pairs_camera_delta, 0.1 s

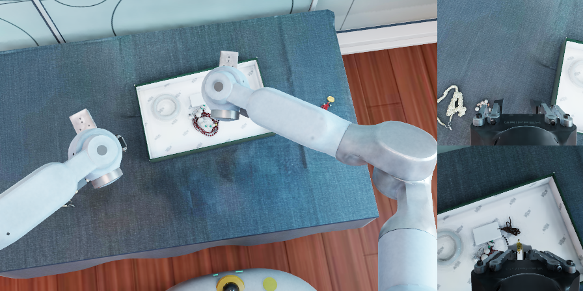R 16 -111 1287, 0 0 100, 100 8 0, 9. L -265 10 1212, -13 -2 99, 89 -44 11, 45. Camera 1274, 0 -28 -96

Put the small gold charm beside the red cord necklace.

R: position x=+31 y=+2 z=-2 rotation rx=+0.0 ry=+0.1 rz=+0.8 grip=-7 | L: position x=+0 y=+0 z=+0 grip=+1
